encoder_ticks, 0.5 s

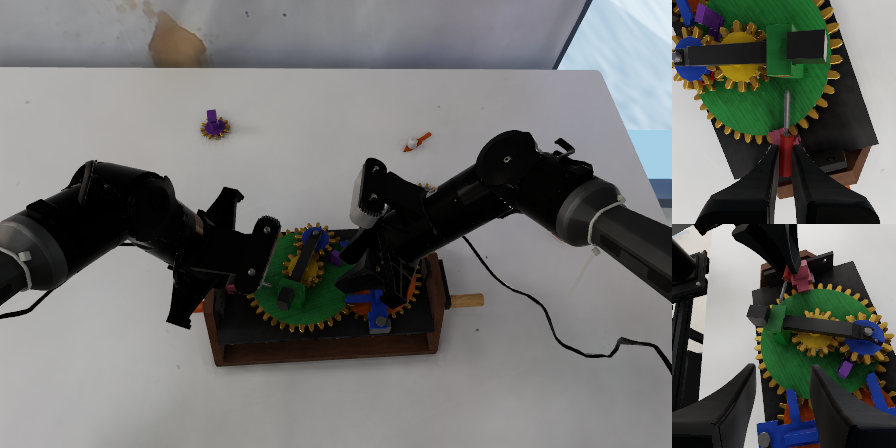R joints 25 97 -64 52 63 -79, 257 -27 166, -11 69 -72, 95 -13 -27, 39. L joints -27 87 -58 -13 50 90, 269 117 131, 16 -25 -96, -92 32 -23, 9. Camera 2 4 683, 52 -3 -85, -2 -100 2
2331,3150,1316,2637,2761,1144,39,1741,3038,1390,1904,2622,3077,9

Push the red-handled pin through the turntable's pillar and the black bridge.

2331,3150,1316,2637,2761,1144,40,1715,3043,1379,1928,2622,3040,0
